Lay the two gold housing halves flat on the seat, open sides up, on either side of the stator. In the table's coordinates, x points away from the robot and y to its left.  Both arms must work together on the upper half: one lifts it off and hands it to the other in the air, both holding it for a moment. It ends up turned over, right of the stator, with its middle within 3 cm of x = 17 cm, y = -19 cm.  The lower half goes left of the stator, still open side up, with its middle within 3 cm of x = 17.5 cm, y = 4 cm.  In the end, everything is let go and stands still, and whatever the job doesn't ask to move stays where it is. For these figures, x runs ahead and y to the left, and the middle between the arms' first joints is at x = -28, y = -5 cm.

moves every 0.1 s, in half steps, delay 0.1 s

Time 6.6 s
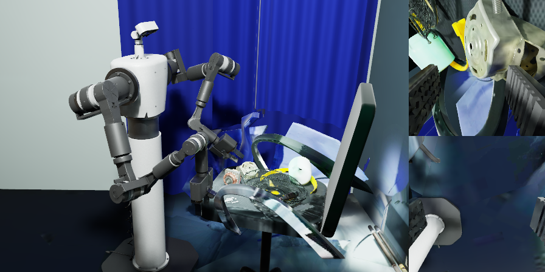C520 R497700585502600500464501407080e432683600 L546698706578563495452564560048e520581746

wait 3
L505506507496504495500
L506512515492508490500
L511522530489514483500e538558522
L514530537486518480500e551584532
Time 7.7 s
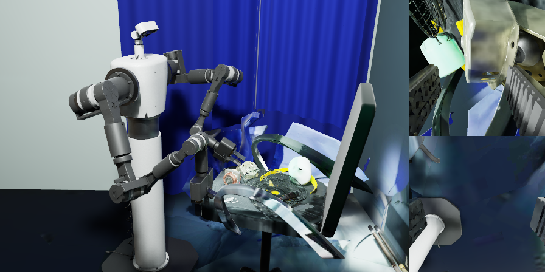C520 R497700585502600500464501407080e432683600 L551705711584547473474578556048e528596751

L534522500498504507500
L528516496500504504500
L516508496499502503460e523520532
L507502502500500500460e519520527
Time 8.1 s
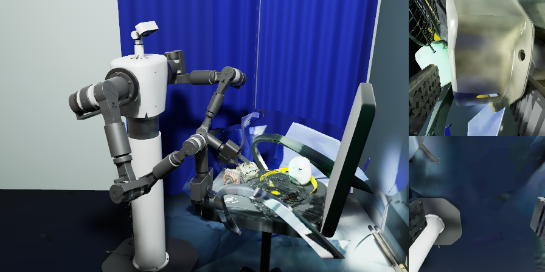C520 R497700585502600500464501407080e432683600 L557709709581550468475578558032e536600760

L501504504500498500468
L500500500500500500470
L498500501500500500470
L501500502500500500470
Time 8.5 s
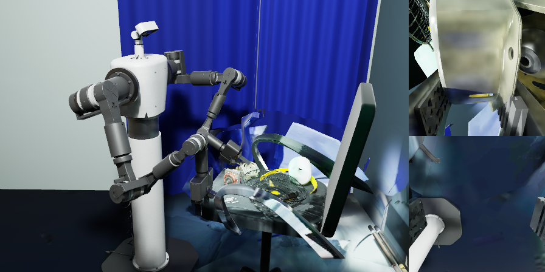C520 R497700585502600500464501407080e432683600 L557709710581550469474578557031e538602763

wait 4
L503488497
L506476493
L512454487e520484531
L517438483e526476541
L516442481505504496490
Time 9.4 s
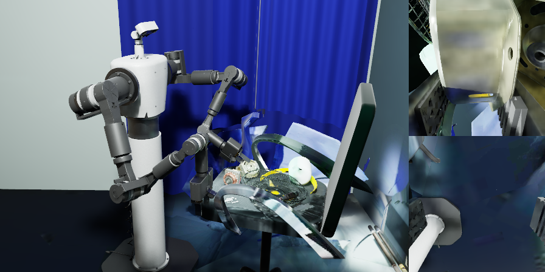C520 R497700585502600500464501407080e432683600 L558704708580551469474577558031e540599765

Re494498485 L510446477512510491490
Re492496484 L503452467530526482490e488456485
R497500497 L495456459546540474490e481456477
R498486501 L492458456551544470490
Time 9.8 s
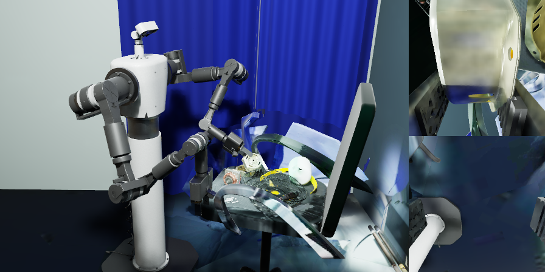C520 R496700585502600501463501407080e432682598 L559692702580548465495564577031e538589764

R501474504 L491458454550544468490
R505442507503498501492 L492456452552544468490e472452476
R504416509504498500492 L492456452552546468490e481460490
R519394521506498498489 L489464455550544473490
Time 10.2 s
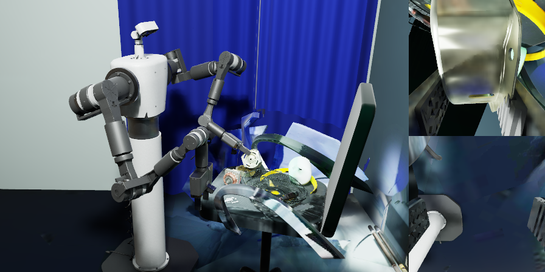C520 R496690586500600502464502407074e438677597 L557685692577547457535526590031e531578758

R528384534506498500491e574430476 L491464454553544469490
R555406561509496501488e581430499 L491466454550544464490e467462480
R575432579509496501490 L492468456547544461490e478478487
R585458594510496503489 L491478460545540462490
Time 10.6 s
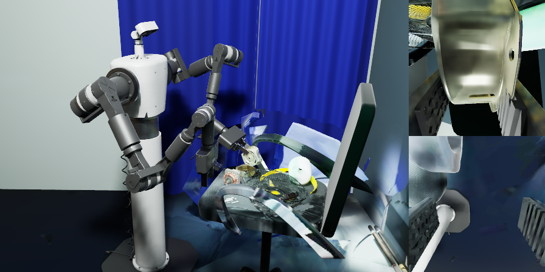C520 R506671597499600509465508407058e453666598 L555679683573546450564480574031e523569753

R589476599510494503492 L489480459546540457490
R588484602510494503491 L491480459544542453490e463490471
R588484602511496502493 L489482459544542453490e478498482
R586484602511496502490 L490490463544538458490
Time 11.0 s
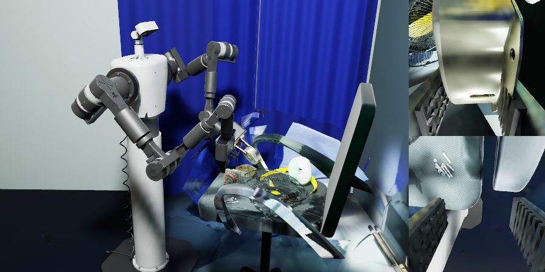C520 R521668614496599515467513406047e465657610 L553675675571541443569441543031e516566748

R586484602510494503492 L487490460545540455490
R586482602510494503491 L489488459545542455490e503500503
R585482600510496503493 L490492461544540458490e510500509
R574484590510496503492 L492492469537534462490
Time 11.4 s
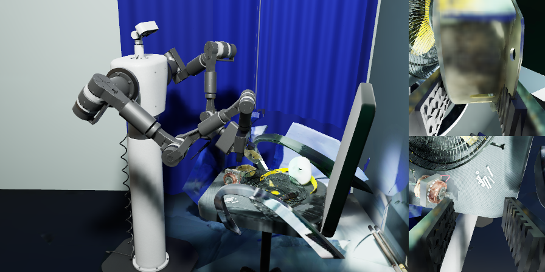C520 R542666637494597522470519406034e476644625 L551673666565539435546411493031e513565746

R564484579507498502494 L492492473533530468490
R544488554504500500500e521446509 L495494481522520479490e510498509
R528490534e512462493 L500492487512512487490e525506516
R514496508 L502496495504504494490
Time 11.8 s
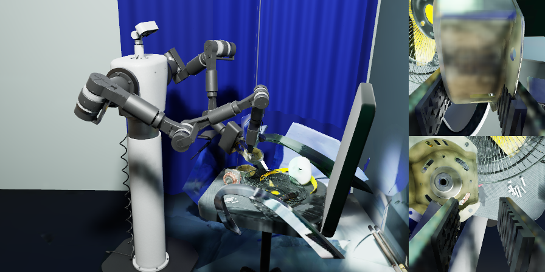C520 R551663649493596526472523407029e481634631 L549672662561541432528409471031e513564747

hold
hold
hold
hold
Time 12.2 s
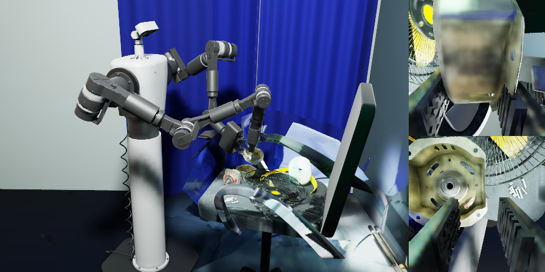C520 R552663650493596525472522407028e481632631 L549672662561541432526409469031e515564748

hold
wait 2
R502512499503498501500
R504524499503496503500
R504538499504494505495
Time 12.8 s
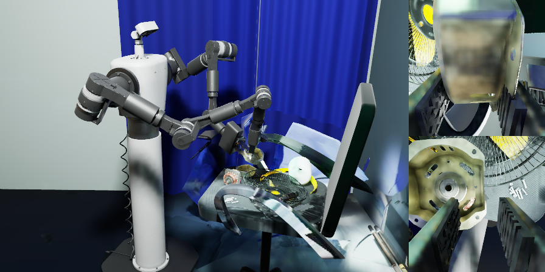C520 R553665650492596526472523407028e481632630 L549672662561541432526409469031e515564748

R506550500506492504495
R501548504503496503500
R496540506e491518488
R497532508e491518488
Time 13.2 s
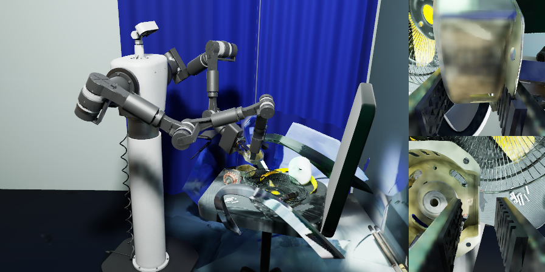C520 R554673651490595529475526407024e481633629 L549672662561541432526409469031e515564748

R496530501
R497516503500500500476
R499504503500500500476
R500500500500500500491
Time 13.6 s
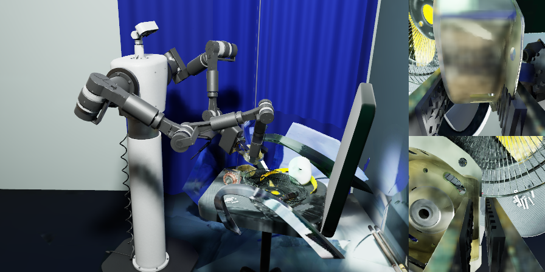C520 R553677651489595529475525407006e480636628 L549672662561541432526409469031e515564748

hold
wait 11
L500500500500500500519
L500500500500500500519
L500500500500500500514
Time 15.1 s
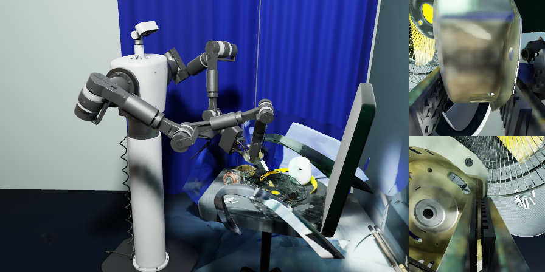C520 R553677651489595529475525407003e480636628 L549672662561540432526409469049e515564748

hold
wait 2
L492494507
L487490516
L478486532e539498535
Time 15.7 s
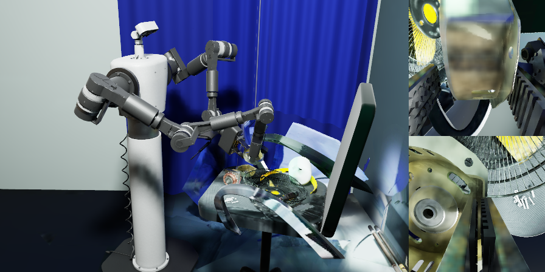C520 R553677651489595529475525407003e480636628 L547672663561541432526409469049e517564749

L470482545499498503500e552498547
R498502488 L488500547497480525500
R494502479 L505514543497466537500
R472512470494502496498e475550467 L516520541495458544493e554516552
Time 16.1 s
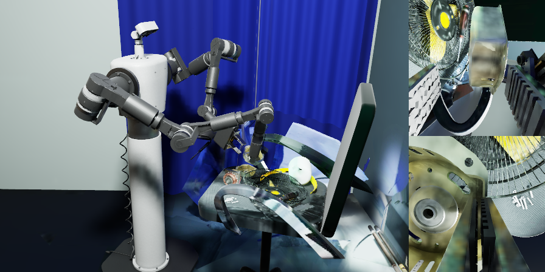C520 R553678649490595528475525407003e478640626 L545671672563548439542413475049e524563757

R449524466488504490498e454586462 L519526544495456549493e566526563
R417544473479508484498 L520532548492452552493
R395554493473512480498 L521528545493452550495
R385558501473510478498 L518528542493454550494e541516553
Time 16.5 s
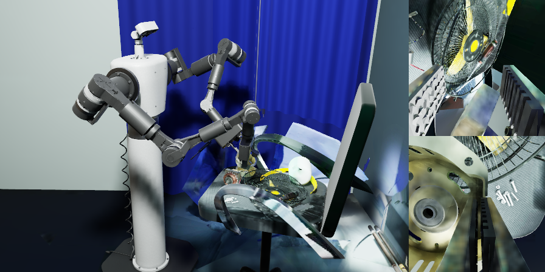C520 R538683645502599516471516406003e466657621 L549677683559569459576434498040e533566767

R385558501473510478498 L516528543492454548495e545522556
R391568500473510478498 L509536548493452550494
R396576503473508480498 L508540548495454549495
R423590506486504490498 L495558562494454547495
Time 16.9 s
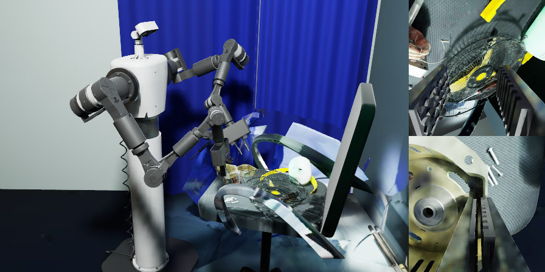C520 R517695644519598495465502406003e446678619 L550685693542587474589465530034e541570777

R448600509 L484578577494454547500
R468584506 L477580571497462542495e547570568
R479564501e461516483 L477568558496468536500e539570562
R488544502e480506480 L481548539497478525500
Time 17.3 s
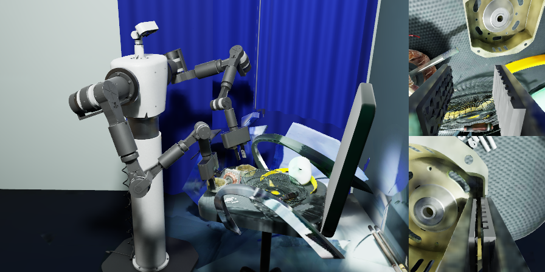C520 R510712646520598494464501407003e432687618 L546699706522595479583493556029e548579788

R495530498 L488530526499486515500
R497522499 L493514511500492506500
R500518500 L499504503
R499510498500500500518 Le504512509
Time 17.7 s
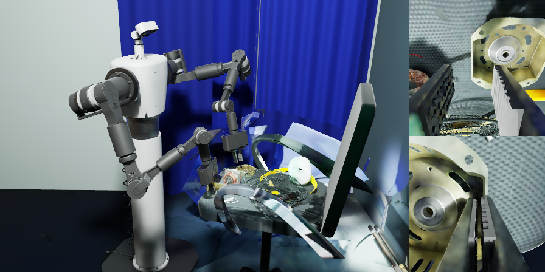C520 R510717646520598493465501406003e429687615 L545703709517597480579499561029e551585792

R498504501500500500518e502496489 Le504510509
R500500500498500501509e504496488
hold
hold
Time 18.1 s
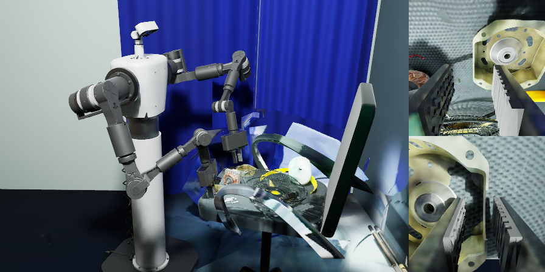C520 R509718646519598493465500406020e429687615 L544703709516597480579499561029e551586793

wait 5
R500488500 L503510497
R500474500 L504522494
R502450499 L507540491
R503434497 L508552486500502500500
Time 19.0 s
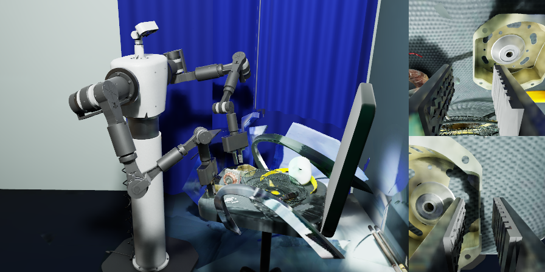C520 R508713645518598492465499406020e432685613 L545707707517596480579500562029e551589792

R508422488e545468477 L505550490500502500495
R512416481e550462468 L503544492501500502495e500542494
R514434482 L502536495e500536496
R510458486 L500530496
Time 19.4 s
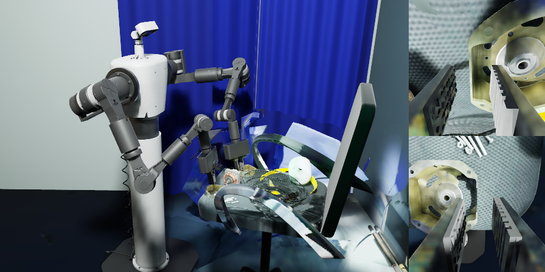C520 R510698643519598492465500406020e439680611 L547716706516597480579500561025e551596789

R505478492 L499516498500500500476
R503492497 L499506498500500500476
L499500498500500500491
hold
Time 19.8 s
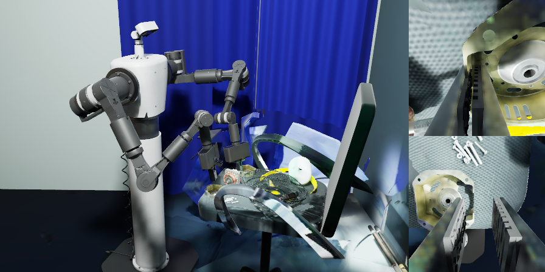C520 R510696643519598492465500406020e442679610 L547718705516597479579500561003e551598789

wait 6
L500490500
L500478500
L485466506
L466460513
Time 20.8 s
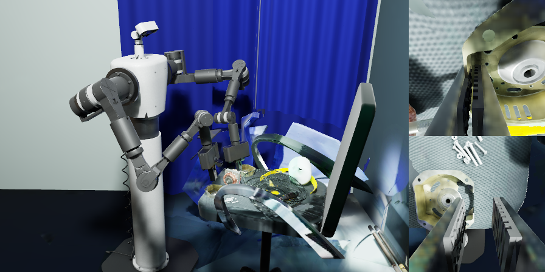C520 R510696643519598492465500406020e442678610 L545715706515597480579500561003e551597789

L435474514
L411492514
L420508498
L441516480e491534471
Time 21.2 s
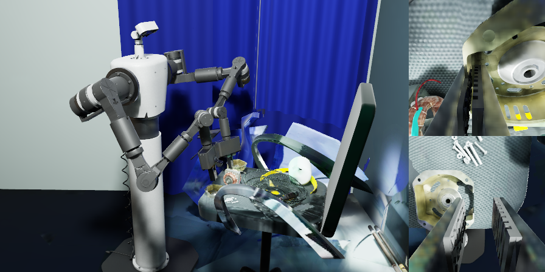C520 R510696643519598492465500406020e442678610 L531712708516597480579499561003e550595788

L465522481e493540481
L479526491
L492524497
L497520499
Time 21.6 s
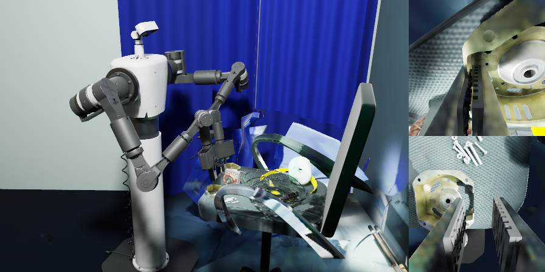C520 R510696643519598492465500406020e442678610 L526716705516597479579500561003e549601785

L500512500500500500519
L501504502500500500519e502512506
L500500500500500500509
hold
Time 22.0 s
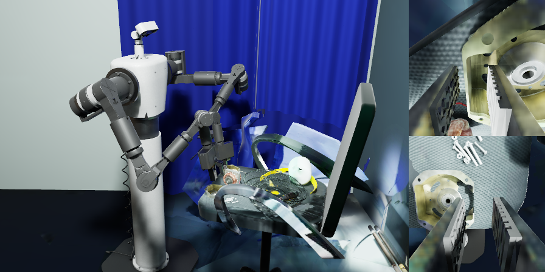C520 R510696643519598492465500406020e442678610 L526718705516597480579499561021e549603785

hold
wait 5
L500488500
L502476499
L507452497
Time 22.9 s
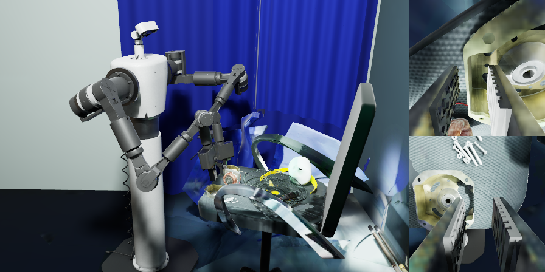C520 R510696643519598492465500406020e442678610 L526716705516597480579500561021e550601786

L510434498
L524424495e507454523
L536420493e506456528
L529440493
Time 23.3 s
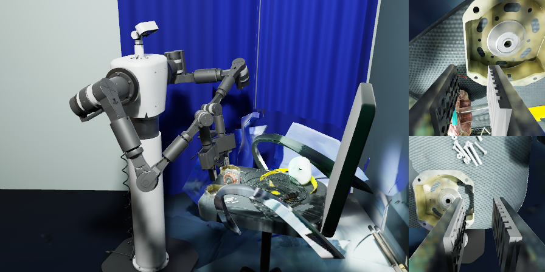C520 R510696643519598492465500406020e442678610 L529704705515597480580500560021e550595788

L521462494
L510482498
L504494499
hold
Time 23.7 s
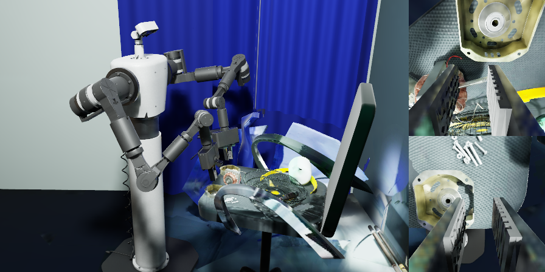C520 R510696643519598492465500406020e442678610 L532697704516597480579500561021e551590790

hold
hold
hold
hold
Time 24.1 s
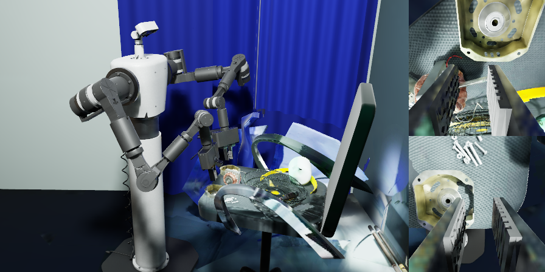C520 R510696643519598492465500406020e442678610 L532697704516597480579500561021e551590790

hold
hold
hold
hold
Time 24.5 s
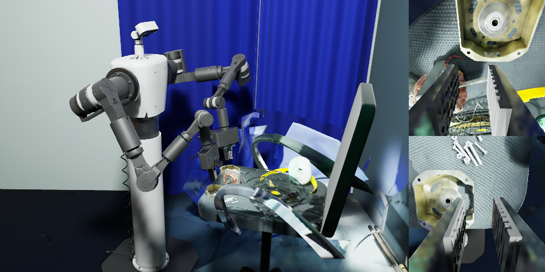C520 R510696643519598492465500406020e442678610 L532697704515597480579500561021e551590790

hold
hold
hold
hold
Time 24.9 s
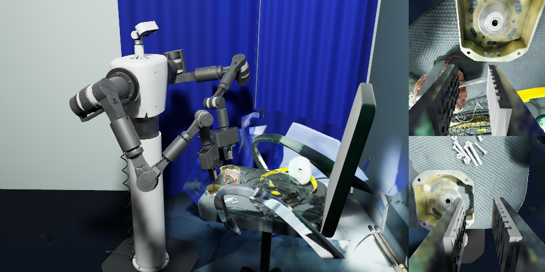C520 R510696643519598492465500406020e442678610 L532697704515597480579500561021e551590790

done
